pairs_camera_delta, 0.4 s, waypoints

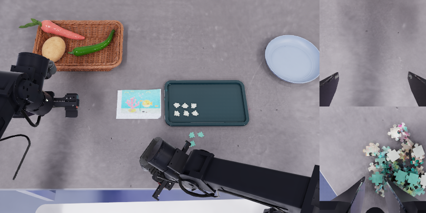R 13 179 822, -28 18 94, 55 -77 31, 23. L -285 11 769, -2 19 98, 100 -1 2, 87. Camera 848, 1 -41 -91

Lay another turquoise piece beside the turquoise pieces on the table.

R: position x=-2 y=+0 z=+4 rotation rx=-0.1 ry=-0.3 rz=+0.0 grip=+1 | L: position x=+0 y=+0 z=+0 rotation rx=+0.0 ry=-0.1 rz=+0.0 grip=+1
